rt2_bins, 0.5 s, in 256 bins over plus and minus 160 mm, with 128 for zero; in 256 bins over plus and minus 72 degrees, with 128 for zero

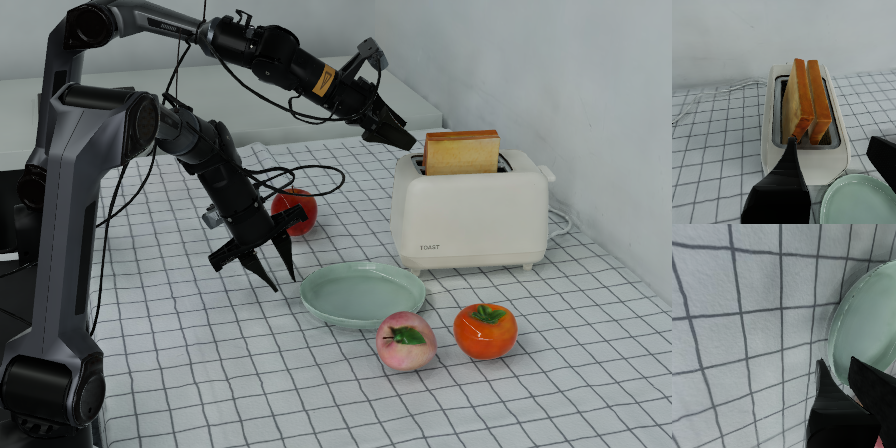R 304 6 61, 43 -2 -90, 90 2 43, 22. L 511 109 221, 82 -12 -56, -14 -99 0, 65. Camera 57 -1194 679, 24 88 -40, 96 -26 0

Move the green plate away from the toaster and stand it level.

0 128 128 128 128 128 128 200 128 126 128 128 127 128 85
